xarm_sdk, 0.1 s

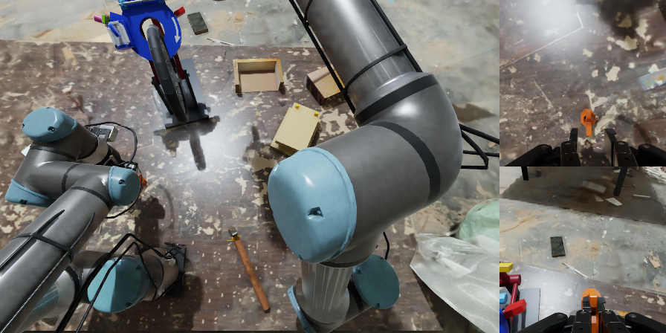R 746 90 471, 66 1 -75, 15 -98 13, 9. L 311 405 111, 0 0 -100, -13 -99 0, 33. Camera 82 12 780, 36 -3 -93, -1 -100 2
right.set_servo_cartesian([745.8, 89.8, 471.0, 170.4, -40.6, 15.0])
right.set_gripper_position(83)
left.set_servo_cartesian([311.2, 404.7, 111.0, -180.0, 0.0, -7.2])
left.set_gripper_position(322)

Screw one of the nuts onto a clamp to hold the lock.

right.set_servo_cartesian([752.7, 121.1, 490.8, 151.9, -35.8, 46.5])
right.set_gripper_position(0)
left.set_servo_cartesian([311.1, 404.7, 110.9, -179.9, -0.1, -7.1])
left.set_gripper_position(327)
